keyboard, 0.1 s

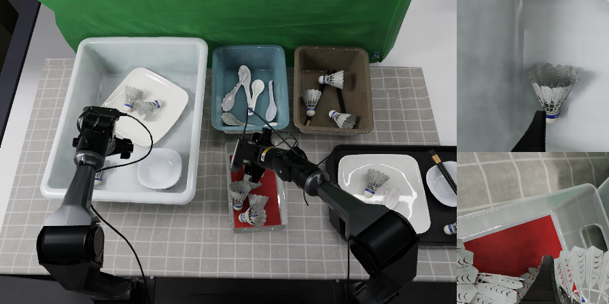R 16 918 381, -41 79 46, 27 -37 89, 60. L -370 880 374, -29 95 14, 95 30 0, 78. Camera 1016, -4 92 39, 100 4 0

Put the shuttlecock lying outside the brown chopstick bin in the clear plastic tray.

R> x2 L> a7 f7 w1 k1 q1
